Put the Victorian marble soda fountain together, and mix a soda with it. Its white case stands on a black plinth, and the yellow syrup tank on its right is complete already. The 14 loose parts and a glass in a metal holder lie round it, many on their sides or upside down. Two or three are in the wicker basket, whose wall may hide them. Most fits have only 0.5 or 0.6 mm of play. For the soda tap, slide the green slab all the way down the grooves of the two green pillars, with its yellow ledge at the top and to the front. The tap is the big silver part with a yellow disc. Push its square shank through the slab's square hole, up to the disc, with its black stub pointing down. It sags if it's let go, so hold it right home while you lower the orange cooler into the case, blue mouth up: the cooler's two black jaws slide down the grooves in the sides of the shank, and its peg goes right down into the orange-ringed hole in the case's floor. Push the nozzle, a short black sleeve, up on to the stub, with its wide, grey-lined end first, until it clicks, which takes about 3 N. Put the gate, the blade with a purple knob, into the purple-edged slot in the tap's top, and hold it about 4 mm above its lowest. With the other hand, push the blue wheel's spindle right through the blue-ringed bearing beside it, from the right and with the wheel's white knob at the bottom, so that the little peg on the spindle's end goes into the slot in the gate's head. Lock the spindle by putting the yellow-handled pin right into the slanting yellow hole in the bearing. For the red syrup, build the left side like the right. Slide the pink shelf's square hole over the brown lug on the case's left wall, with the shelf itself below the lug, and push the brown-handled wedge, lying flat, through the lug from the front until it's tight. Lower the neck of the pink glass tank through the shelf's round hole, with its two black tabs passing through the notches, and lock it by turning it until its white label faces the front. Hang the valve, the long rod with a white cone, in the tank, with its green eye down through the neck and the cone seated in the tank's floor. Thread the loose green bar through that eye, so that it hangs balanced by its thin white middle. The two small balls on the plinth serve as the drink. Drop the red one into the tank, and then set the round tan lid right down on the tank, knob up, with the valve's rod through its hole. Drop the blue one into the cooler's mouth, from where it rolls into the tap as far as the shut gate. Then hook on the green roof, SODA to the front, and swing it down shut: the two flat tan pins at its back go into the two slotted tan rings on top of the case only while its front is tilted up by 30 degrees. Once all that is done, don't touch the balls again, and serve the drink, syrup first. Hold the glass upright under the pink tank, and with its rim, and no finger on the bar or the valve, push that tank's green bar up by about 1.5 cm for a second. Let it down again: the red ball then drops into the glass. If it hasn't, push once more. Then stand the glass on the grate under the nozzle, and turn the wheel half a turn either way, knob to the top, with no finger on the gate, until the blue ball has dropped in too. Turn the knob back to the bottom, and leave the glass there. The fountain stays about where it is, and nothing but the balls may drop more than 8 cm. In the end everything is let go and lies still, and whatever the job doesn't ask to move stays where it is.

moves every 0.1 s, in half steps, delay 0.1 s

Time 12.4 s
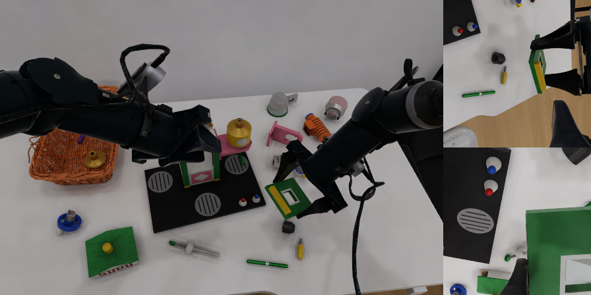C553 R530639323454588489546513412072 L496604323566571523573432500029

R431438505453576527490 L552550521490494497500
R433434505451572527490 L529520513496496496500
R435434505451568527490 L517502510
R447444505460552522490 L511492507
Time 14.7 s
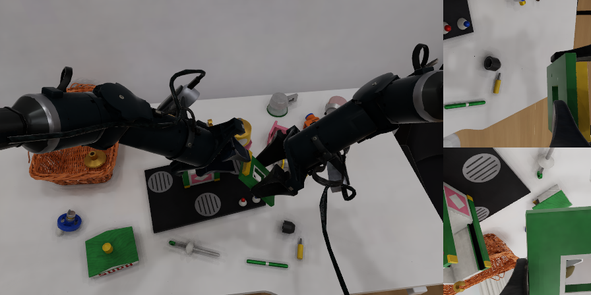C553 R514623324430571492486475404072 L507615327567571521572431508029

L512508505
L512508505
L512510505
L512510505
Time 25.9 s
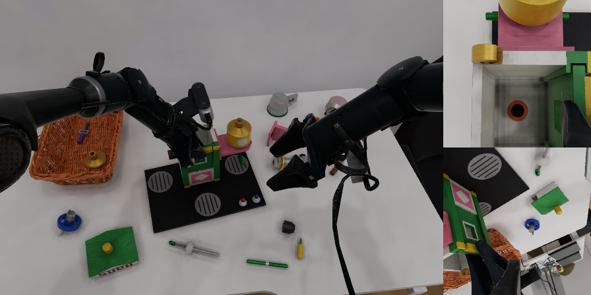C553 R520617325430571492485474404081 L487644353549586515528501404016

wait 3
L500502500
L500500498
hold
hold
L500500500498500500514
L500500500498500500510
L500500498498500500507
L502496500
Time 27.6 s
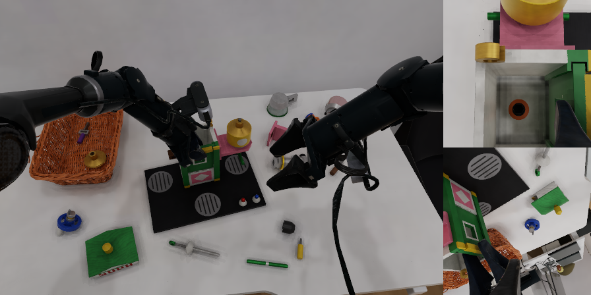C553 R520617325430571492485474404081 L486642354550585516528501404025

L479470488
L487486487
L493498487
L495502485
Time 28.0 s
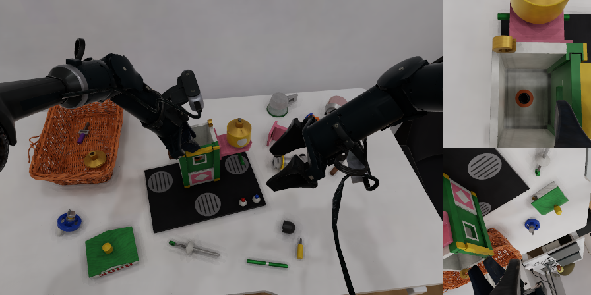C553 R520617325430571492485474404081 L483637354550585517529502404025

L497500488
L497500490
L497500492
L499500494
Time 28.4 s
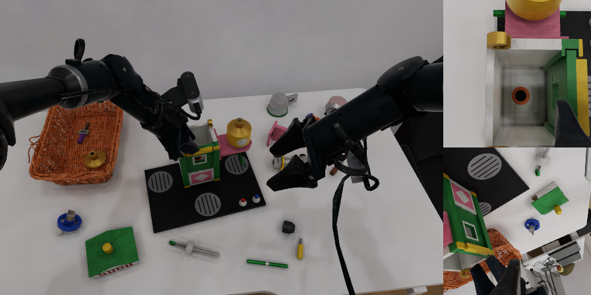C553 R520617325430571492485474404081 L483638353550585516528501404025

hold
hold
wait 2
R510518503507496493500
R519534508511492487500
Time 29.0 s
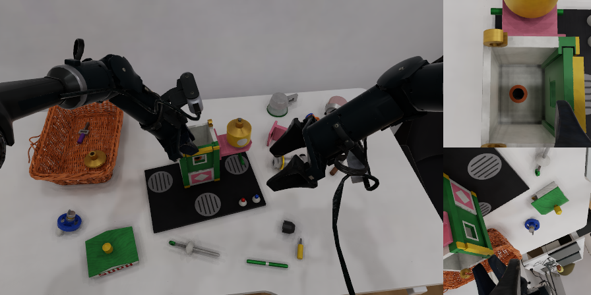C553 R520617325430571492485475404081 L483637353549586515528501404025

R548574521525484468500
R575608532537476454500
R597628538546466444491
R609632539549458439491
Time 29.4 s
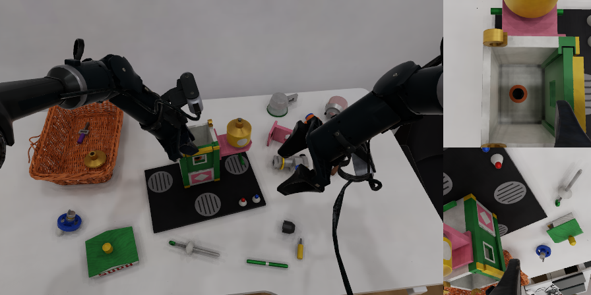C553 R527626329442582497491490401079 L483638352549586515528501404025

R608620541549450439489
R608608543549446439492
R598590544548438443490
R590578543546434444493
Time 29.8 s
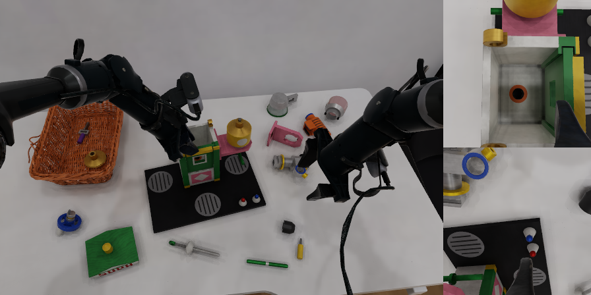C553 R544645335470595509519515403064 L483638352549586515528501404025

R578564546546430448490
R568556547543428450493
R552546546543426452491
R537538546543424456493
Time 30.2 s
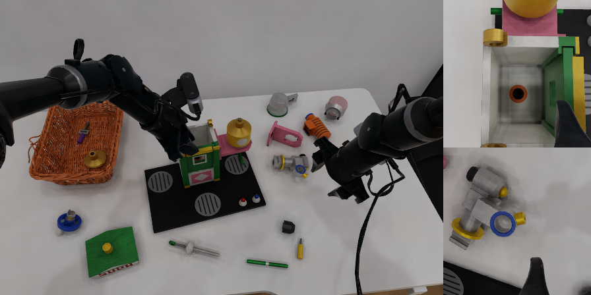C553 R556655342490596525558526423052 L483638352549586515528501404025

R520530542543420458493
R506524541542418462500
R488520535542418464500
R475516532543418468500
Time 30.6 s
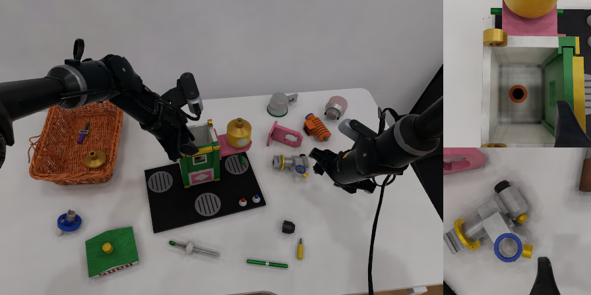C553 R560660349495590543589524461044 L483638352549586515528501404025

R460510522543418472500
R446504515543418476500
R449500507536434484500
R456498501527448489500
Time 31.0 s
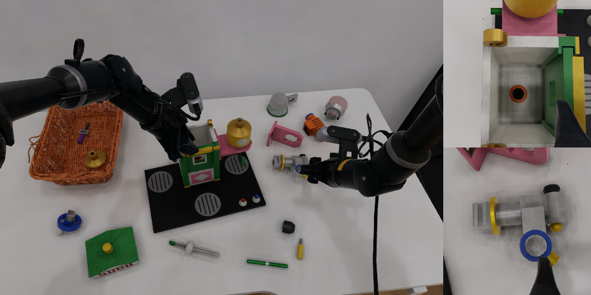C553 R555661353485580557599514507044 L483638352549586515528501404025

R472500497517470496500
R484502494508484497500
R494502495504492498500
R496504496
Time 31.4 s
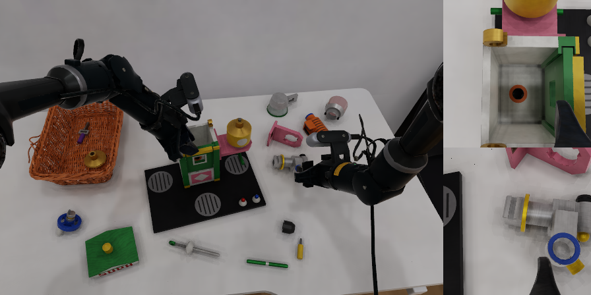C553 R550661354477576561597510524044 L483638352549586515528501404025

R496504496
R498504496
R498502496
hold
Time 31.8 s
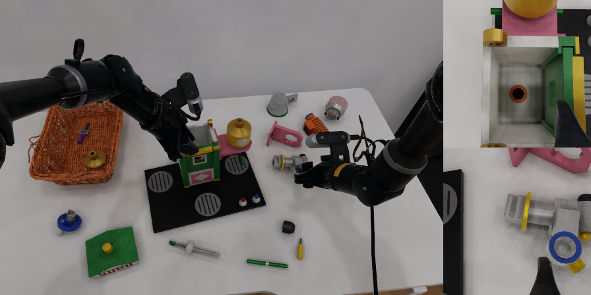C553 R550661354477576561596510525044 L483638352549586515528501404025

hold
hold
hold
R498506502
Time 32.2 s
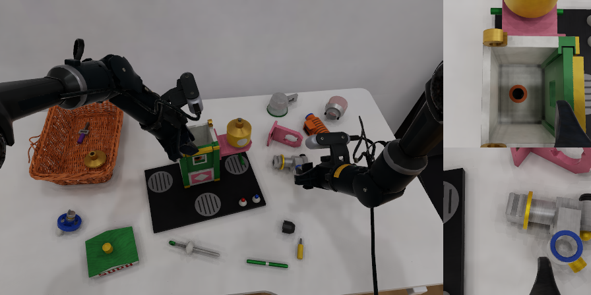C553 R550661354476576561596509526044 L483638352549586515528501404025

R493510505
R490518515502500500500
R487518525
R485516531
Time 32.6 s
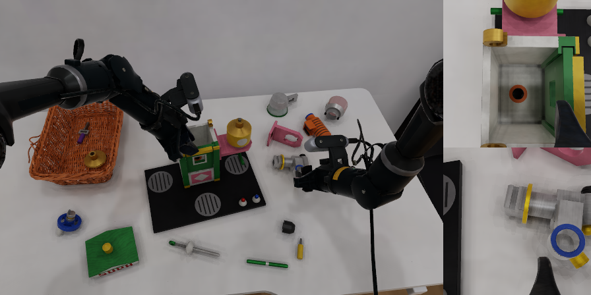C553 R550664353476576560596509526044 L483638352549586515528501404025

R487508525
R490506521
R492506519
R492508521
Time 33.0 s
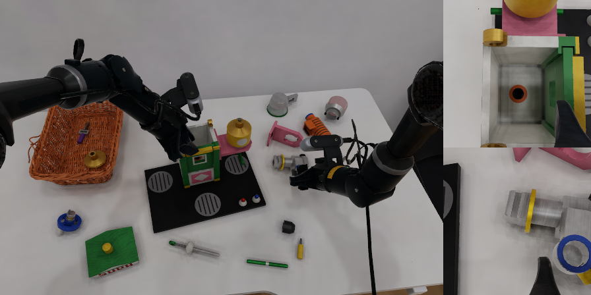C553 R549667356476576561596509526044 L483638352549586515528501404025

R492508521
R492506517
R492506515
R492506515
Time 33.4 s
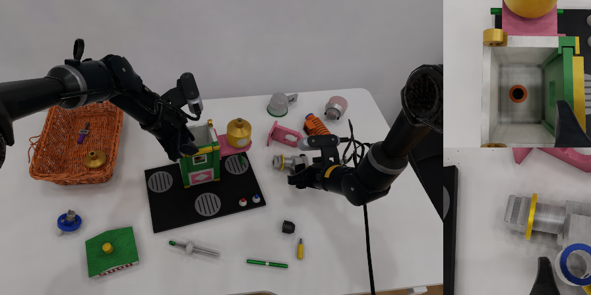C553 R548669358476576561596509527044 L483638352549586515528501404025

R493502513
R495498512
R495498508
R495498508
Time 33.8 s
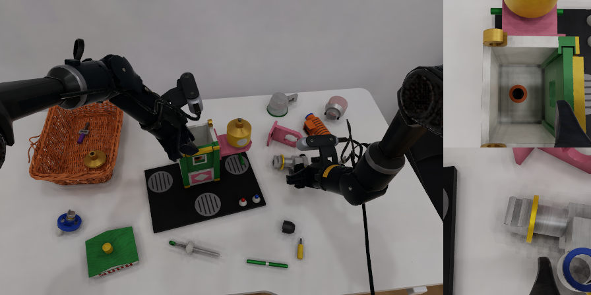C553 R548669359476575561596509527044 L483638352549586515528501404025

R495498508
R495496508
R497498506
hold
hold
